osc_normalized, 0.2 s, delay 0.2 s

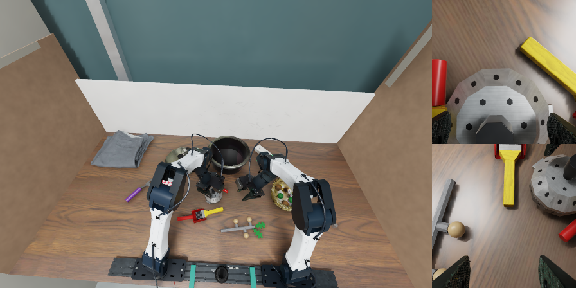R 291 -77 121, -25 62 -75, 93 36 -1, 47. L 326 57 69, -26 -42 -87, -86 51 1, 67. Camera -84 45 882, 67 1 -74, 5 -100 2

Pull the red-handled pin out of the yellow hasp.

[0.000, 0.000, 0.000, 0.000, 0.000, 0.000, -0.04, 0.007, -0.001, 0.000, 0.000, 0.000, 0.000, 0.82]
